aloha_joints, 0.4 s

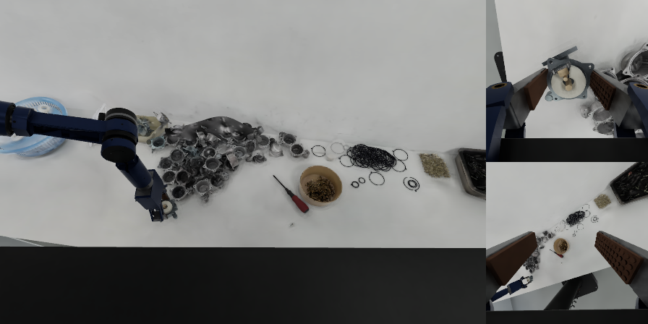R joints 98 -57 -153 -64 -145 -93, 253 -500 504, 57 7 -82, -50 -77 -41, 75. L joints 26 50 -102 109 -61 8, 287 252 62, 0 0 -100, 100 7 0, 54. Torso joints 179. Base. Head 0 58. Camera 24 3 778, 52 0 -85, 0 -100 0
[0.449, 0.875, -1.784, 1.907, -1.068, 0.143, 0.72, 1.708, -0.996, -2.674, -1.122, -2.529, -1.629, 0.99, 0.179, 0.000, 0.000, 0.000, 0.000, 1.011]

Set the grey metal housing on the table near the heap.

[0.410, 0.864, -1.838, 1.891, -1.099, 0.103, 0.18, 1.708, -0.996, -2.674, -1.122, -2.529, -1.629, 0.99, 0.179, 0.000, 0.000, 0.000, 0.000, 1.009]
